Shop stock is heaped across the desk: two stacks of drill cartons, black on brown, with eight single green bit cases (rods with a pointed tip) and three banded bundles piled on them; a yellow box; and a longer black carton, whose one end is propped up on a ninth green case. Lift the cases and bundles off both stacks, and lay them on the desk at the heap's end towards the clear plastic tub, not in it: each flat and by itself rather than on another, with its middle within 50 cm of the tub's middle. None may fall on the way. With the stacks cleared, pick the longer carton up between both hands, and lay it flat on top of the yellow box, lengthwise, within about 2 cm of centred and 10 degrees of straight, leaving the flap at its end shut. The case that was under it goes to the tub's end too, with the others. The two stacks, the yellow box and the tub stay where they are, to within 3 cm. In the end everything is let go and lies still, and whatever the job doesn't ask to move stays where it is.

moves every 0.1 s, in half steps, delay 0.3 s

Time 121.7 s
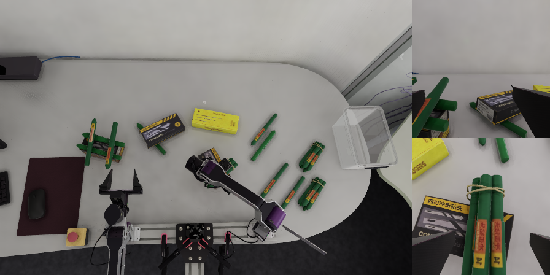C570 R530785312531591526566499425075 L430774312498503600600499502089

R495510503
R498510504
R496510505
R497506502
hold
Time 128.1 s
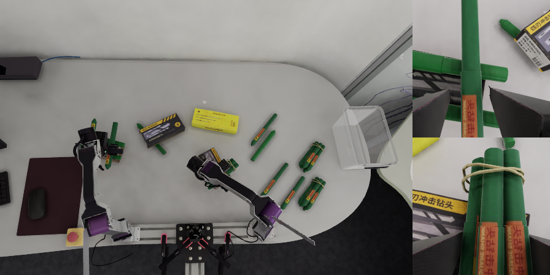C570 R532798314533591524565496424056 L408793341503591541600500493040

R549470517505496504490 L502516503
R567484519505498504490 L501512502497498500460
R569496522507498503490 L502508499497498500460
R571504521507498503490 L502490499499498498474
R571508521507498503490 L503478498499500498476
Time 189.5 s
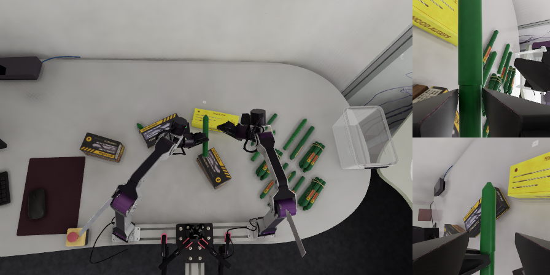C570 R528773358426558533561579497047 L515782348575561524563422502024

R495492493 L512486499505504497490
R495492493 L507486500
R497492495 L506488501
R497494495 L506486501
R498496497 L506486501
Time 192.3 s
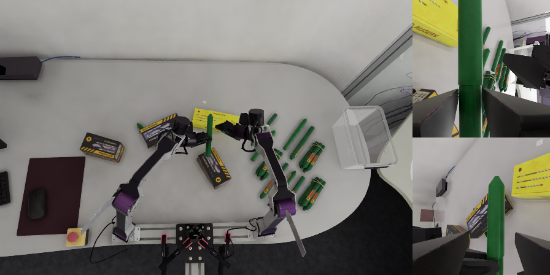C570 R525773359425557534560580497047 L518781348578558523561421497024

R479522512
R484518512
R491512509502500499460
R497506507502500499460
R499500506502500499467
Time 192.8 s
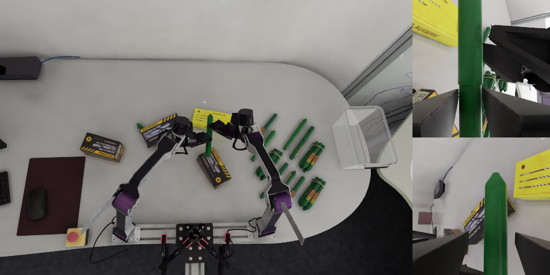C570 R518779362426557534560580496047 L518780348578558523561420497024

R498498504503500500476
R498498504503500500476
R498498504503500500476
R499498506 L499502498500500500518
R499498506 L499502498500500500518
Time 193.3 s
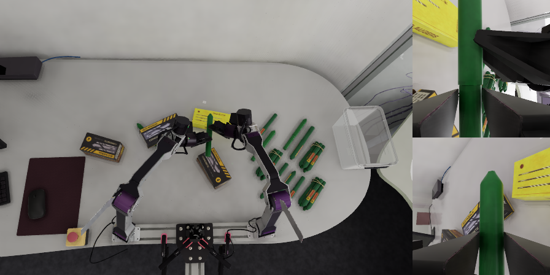C570 R518780362426558534560580495024 L518780348578558524561420497024

R499498506 L499502498498500501516
R499496506 L497508500
R497494507 L497510500
R499496506 L497512500
R498496504 L497512500
R498496504 L482496496
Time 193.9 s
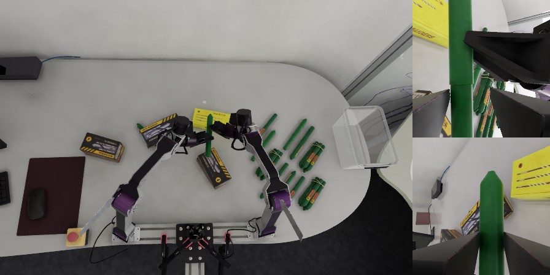C570 R518781362426558534560580495024 L519779348578557524560420496041

R500496503 L464486491
R530504511498504494490 L445480492503502508500
R559512517495508486490 L433482496508504511500
R558510520496510488490 L447490498504502509500
R561510520498510487490 L455500502505504514500
R567514519497510485490 L456510504508508519500
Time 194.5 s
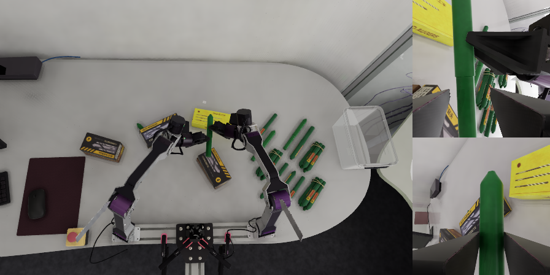C570 R521783363429562534564577493024 L511775346577560523563423491041

R573516520494512485490 L454514508508508519500
R577516522496512483490 L453516509509506520496
R577514522496512483490 L453516509511508522500
R577514522494512485490 L454516508508508521500
R575516520494512485490 L453516509508508521500
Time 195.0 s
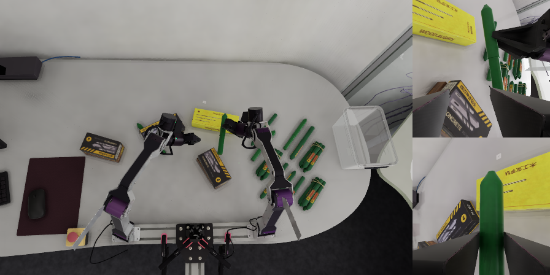C570 R537787366441572537572568484024 L502776346570568522571433479040

R577518522496512483490 L453516509509508520500
R575518520496510483490 L454518508509508520500
R575516520494512485490 L453518506509508520500
R578518521493512483490 L451516507509508523500
R575518520494510482490 L451516507508508521500
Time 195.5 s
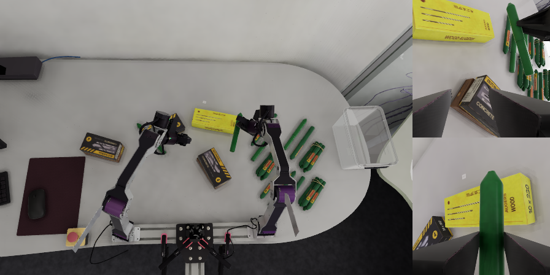C570 R555791370455581537579556474024 L492779347560576523578449464038

R575518520494512485490 L454514508509508520500
R577518519494512485490 L452516505511508522500
R577518519496512483490 L453516504509508520500
R577518519494510482490 L452514502509510520500
R577518519493510483490 L451518503509510523500
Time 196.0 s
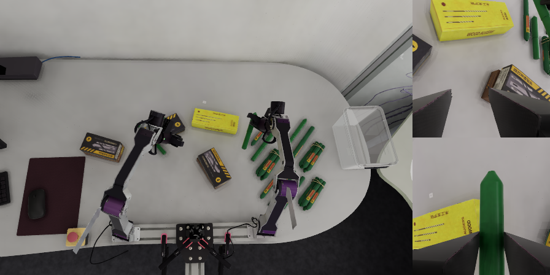C570 R572796374470588536583543463024 L482781349549583526581468451038

R577518519494512485490 L451518503508508521500
R577520519494512485490 L452516502509508520500
R577520519493510483490 L451518503509508520500
R577520519493510483490 L453516504509508520500
R577520519496510483490 L452516505511508522500
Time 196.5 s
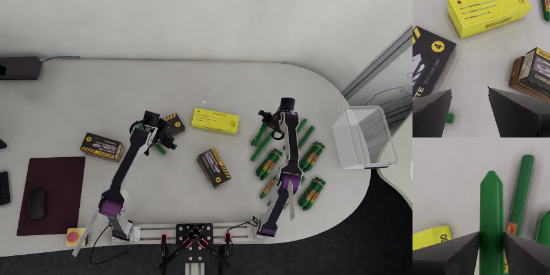C570 R590800378487593533584529454024 L472783350537588530579487440038

R579520518496512483490 L451516503511508522500
R578520516493512483490 L452516502509508520500
R576520517493510483490 L452514502509510520500
R576522517493510483490 L451516503511510522500
R575522516494510485490 L451516503511508519500
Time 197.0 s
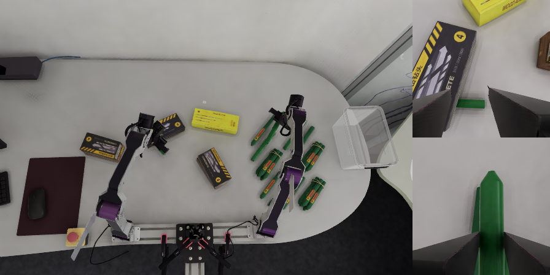C570 R607805382503596528582514445024 L463786352525590537573507432038

R561542513496508488490 L451516503511508522500
R547560511497506490490 L447516501512510524500
R533560506497504492490 L454514501511508519500
R518550502 L447518501511508522500
R509540499 L441518503514512527500
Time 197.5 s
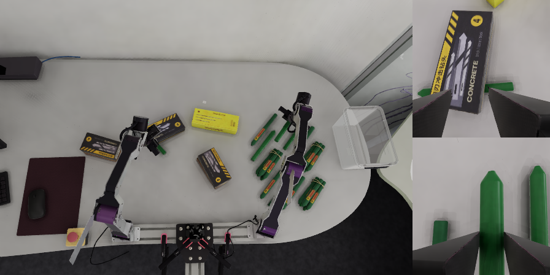C570 R622812385516596524579502438024 L452788353514588545561528426038

R507520503 L456516500508506519500
R507510500 L460518496506504515500
R506510498 L461518501509508516500
R506510498 L460520499506506515500
R505510497 L468518496504502512500
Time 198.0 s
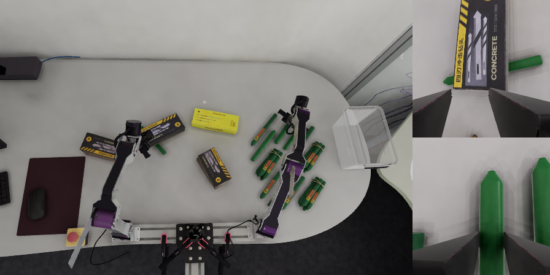C570 R624820385517596523578501438024 L443790355505585553547545424038

R504506499 L479518498503500508500
R506508498 L485520496
R505508497 L485524496
R505508497 L485524496498498504500
R505506497 L488524496499500506500
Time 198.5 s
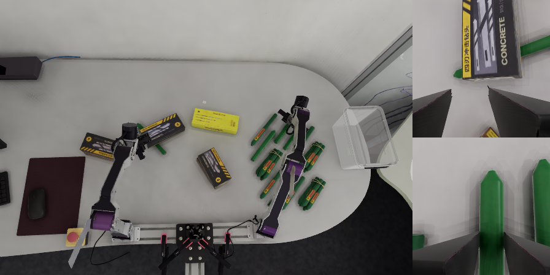C570 R624820386518596524578501438024 L438793355501582558540553425038

R505506497 L488526496
R505508497 L489520495
R503506498 L492514496
R505508497 L493510497
R505506497 L493508497
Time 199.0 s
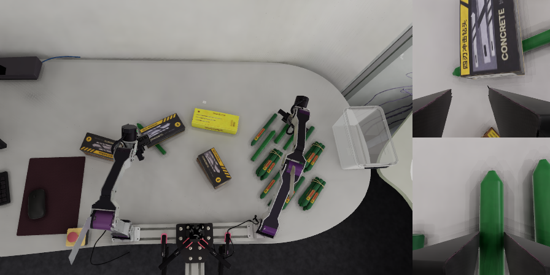C570 R624820386518595524578501438024 L437796355500581559538554425038

R506508498 L493508497
R505508497 L493508497
R505508497 L493508497
R505506497 L493508497
R505506497 L493508497
R505506497 L496506498
R505508497 L499502498
R505508497 L499500498
R503506498
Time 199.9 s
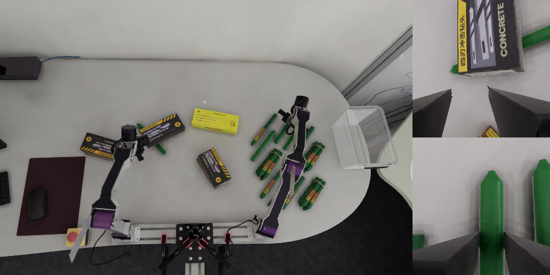C570 R624820386518595524578501438024 L436797355499582558538554425038

R504506499499500498514
R505508497497500500513
R503506498497500500511
R504504499
hold
hold
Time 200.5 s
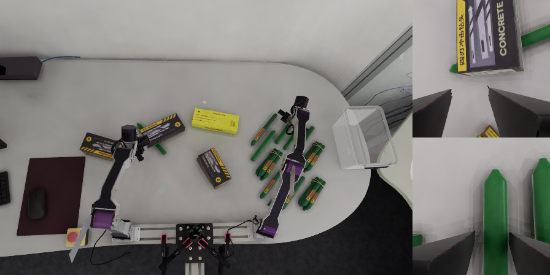C570 R624821386518596523578500438036 L436797355499582558538554425038

R501482494
R501460494
R486436498503494498500
R475416503508488497500
R451432503510478497500
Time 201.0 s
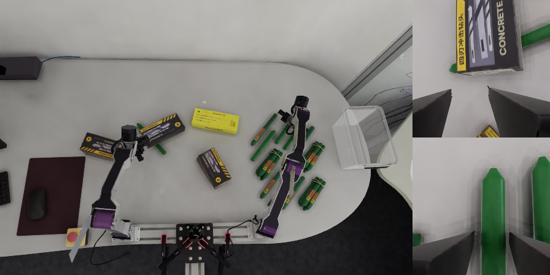C570 R624820384517596521578499438036 L436797355499582558538554425038

R432460504510472497500
R421482502509468499464
R418492499509466499464
R420492498509466499478
R418488499512466499500
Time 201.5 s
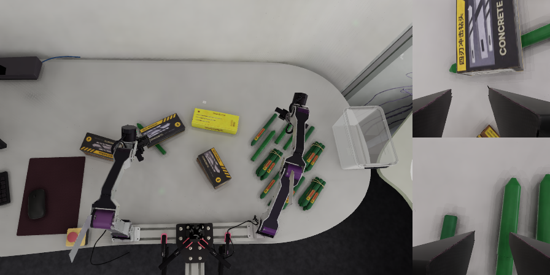C570 R613808385515594531588501453022 L436797355499582558538554425038

R420488501512466499500
R420490501510466497500
R420492501510466497500
R418490502512466499500
R420490501512466499500
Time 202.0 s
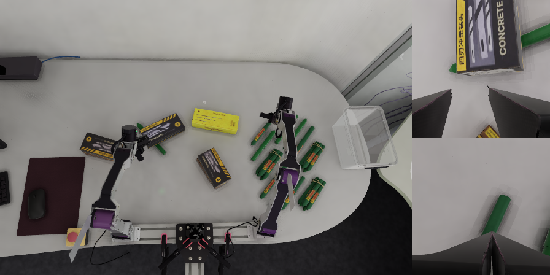C570 R595807386506591541598502480000 L436797355499582558538554425038

R420490501510466497500
R420492501510466497500
R418492502512466499500
R420492501512466499500
R420490501510466497500
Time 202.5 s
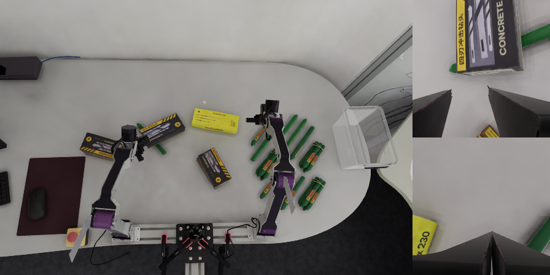C570 R576805386494587549600501510000 L436797355499582558538554425038

R420490501510466497500
R418490502512466499500
R418492502510466500500
R418492502510466500500
R418492502512466499500
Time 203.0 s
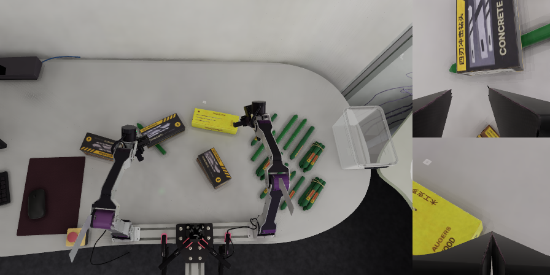C570 R558804387481583553592497538000 L436797355499582558538554425038

R419494503510466497500
R418496502510466497500
R418496502510466497500
R418496502512466499500
R419494503510466500500
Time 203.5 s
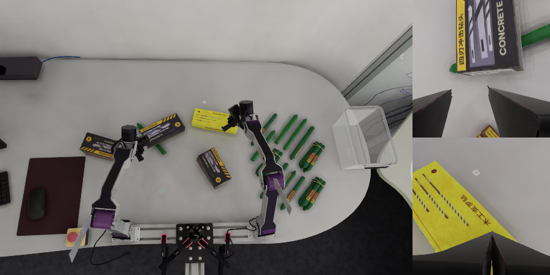C570 R539802387467579552578491562000 L436797355499582558538554425038

R419494503509466499500
R419496503510466497500
R417498500509466499500
R418500499509466499500
R420498501509466499500
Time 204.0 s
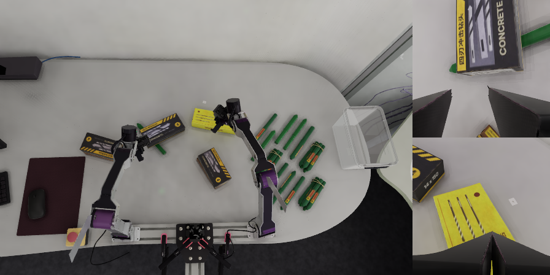C570 R520800387454575548556483581000 L436797355499582558538554425038

R421498499509466499500
R421498499509466499500
R427500500508470497500
R447500501504480499500
R457502501504484499500
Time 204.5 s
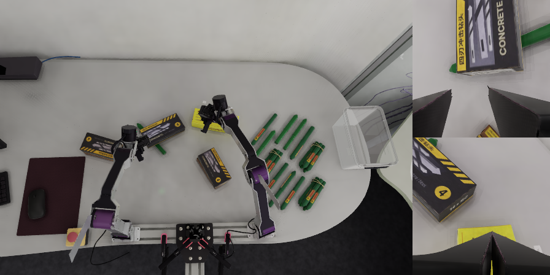C570 R502799387443572538530475592000 L436797355499582558538554425038

R463504499504484499500
R466504500504486499500
R474504499502490499500
R482510498500492500500
R487514499
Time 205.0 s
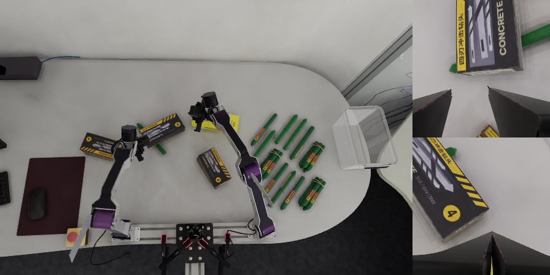C570 R492799387438571533516470594000 L436797355499582558538554425038

R490518500
R489518498500496500500
R490514500
R490514500503494500500
R490510500
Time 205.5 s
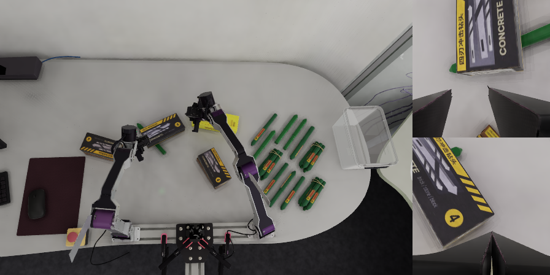C570 R489802387437572530512471595000 L436797355499582558538554425038

R493506500
R494500499
R496498501
R496498501
R496498501
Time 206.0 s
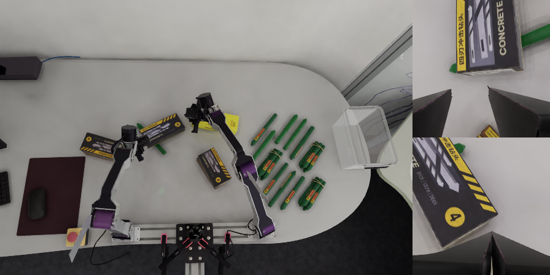C570 R488804387437572529510470595000 L436797355499582558538554425038

R496498501
R496498498
R496498498
R496498498
R496498501
R496498501
R496498498
R496500498
hold
R496498498
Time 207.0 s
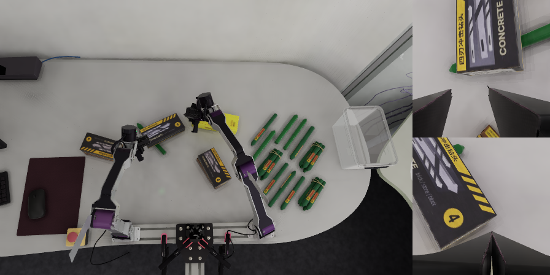C570 R488804387437571530510470595000 L436797355499582558538554425038

R496498498
R492516496 L500514503
R487536495 L501526504
R487552492 L502540503
R489556491497498500500 L503546500
R493544493 L502538499
R495534496 L503534500
R493528497 L504528502
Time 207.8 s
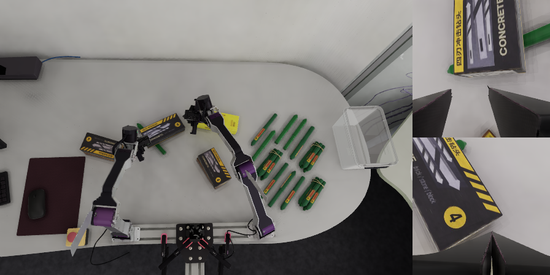C570 R486811387436571530509469595000 L436802356499581558538554425038

R495526496 L504528499
R494524495 L504524499
R498516497 L504520499
R499512498 L506518501
R500510497 L504518499
